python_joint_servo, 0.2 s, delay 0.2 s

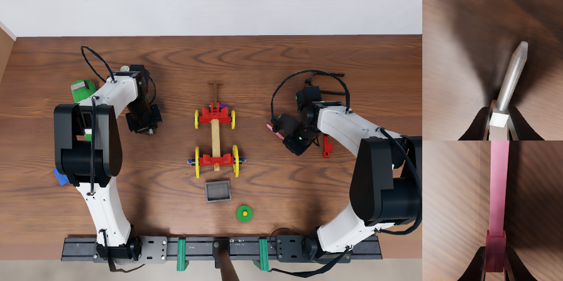R joints 3 108 61 -44 0 -41, 309 -240 22, 0 -1 -100, 69 -73 0, 11. L joints 0 127 86 -58 3 -22, 367 234 18, -14 -4 -99, 36 -93 -1, 13. Camera 56 27 794, 34 0 -94, 0 -100 0
right.servo_j([0.057, 1.883, 1.063, -0.764, 0.007, -0.713])
right.gripper.move(0.011)
left.servo_j([-0.008, 2.214, 1.509, -1.020, 0.059, -0.388])
left.gripper.move(0.013)

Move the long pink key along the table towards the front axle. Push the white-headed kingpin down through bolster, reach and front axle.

right.servo_j([0.053, 1.898, 1.052, -0.735, -0.011, -0.738])
right.gripper.move(0.000)
left.servo_j([-0.005, 2.223, 1.528, -1.017, 0.070, -0.405])
left.gripper.move(0.000)
